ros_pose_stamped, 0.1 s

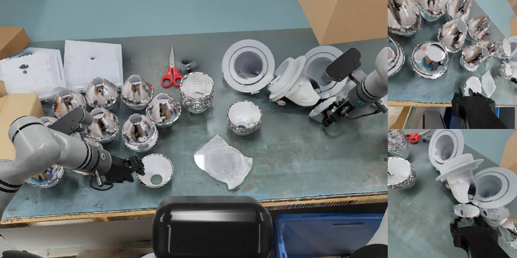R 503 -383 40, 30 5 -95, 62 -77 15, 64. L 319 148 69, 24 -38 -89, 30 -84 44, 28. Camera -82 12 879, 55 -1 -84, -2 -100 0
right_pose: {position: {x: 0.5030, y: -0.3828, z: 0.0403}, orientation: {x: 0.929, y: 0.336, z: 0.151, w: 0.025}}
right_gripper: {position: 0.0642}
left_pose: {position: {x: 0.3186, y: 0.1480, z: 0.0691}, orientation: {x: 0.957, y: 0.176, z: 0.085, w: 0.216}}
left_gripper: {position: 0.0283}

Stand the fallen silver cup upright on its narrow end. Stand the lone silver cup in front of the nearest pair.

right_pose: {position: {x: 0.5058, y: -0.3811, z: 0.0298}, orientation: {x: 0.929, y: 0.336, z: 0.151, w: 0.024}}
right_gripper: {position: 0.0621}
left_pose: {position: {x: 0.3226, y: 0.1412, z: 0.0536}, orientation: {x: 0.956, y: 0.178, z: 0.084, w: 0.218}}
left_gripper: {position: 0.0242}
